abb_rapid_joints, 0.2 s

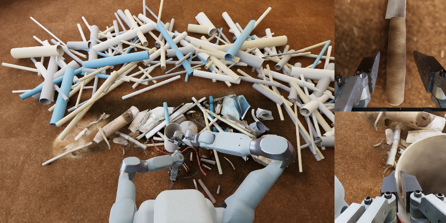R joints 54 50 -114 112 89 -2 -8, 449 2 408, 25 68 -69, 94 -34 1, 8. L joints 15 -82 73 -64 39 -33 62, 269 -28 21, -24 6 -97, 23 97 0, 44. Camera 72 42 1576, 45 -3 -89, -5 -100 1
T_ROB_R: MoveAbsJ [54.0,50.2,-114.2,112.2,89.3,-1.9,-7.7], vmax, fine, tool0;
T_ROB_R: g_MoveTo 7.9;
T_ROB_L: MoveAbsJ [15.4,-82.5,72.9,-64.0,38.5,-33.1,62.5], vmax, fine, tool0;
T_ROB_L: g_MoveTo 43.8;

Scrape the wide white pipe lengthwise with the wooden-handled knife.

T_ROB_R: MoveAbsJ [54.0,50.2,-114.2,112.0,89.3,-2.0,-7.8], vmax, fine, tool0;
T_ROB_R: g_MoveTo 0.0;
T_ROB_L: MoveAbsJ [15.6,-82.8,72.9,-63.4,38.4,-33.5,62.4], vmax, fine, tool0;
T_ROB_L: g_MoveTo 0.0;
